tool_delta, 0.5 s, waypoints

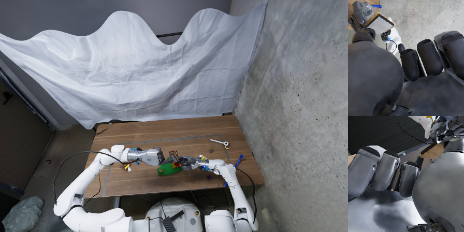R -10 953 466, -69 -52 -50, 69 -67 -26, 43, tips -73 -140 221, -73 -195 222, -31 -144 124, -10 -148 121, 4 -149 111. L -72 887 459, 66 55 51, 73 -62 -27, 49, tips -57 132 228, -55 193 229, -23 143 133, -4 147 129, 11 154 118. Camera 1311, -2 75 67, 100 3 0

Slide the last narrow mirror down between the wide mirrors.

R503500503498499501457t500500500m500500500r500500500l500500500 L503497548498497500499t500500500i500500500m500500500l500500500
